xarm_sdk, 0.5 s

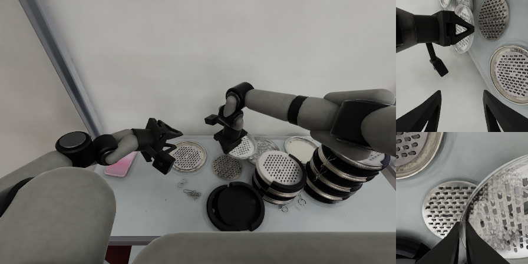R 517 -55 69, 1 4 -100, 66 -75 -2, 6. L 452 116 194, 47 -73 -50, -30 40 -86, 45. Base. Camera 65 63 618, 71 -2 -71, -1 -100 2
right.set_servo_cartesian([516.8, -55.1, 69.0, -178.6, -2.2, 41.0])
right.set_gripper_position(61)
left.set_servo_cartesian([452.4, 116.1, 194.4, -120.2, -1.8, -146.3])
left.set_gripper_position(424)
base.move(0.0, 0.0, 0.0)

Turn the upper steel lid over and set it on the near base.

right.set_servo_cartesian([505.7, -42.0, 86.8, -176.1, -8.3, 59.2])
right.set_gripper_position(0)
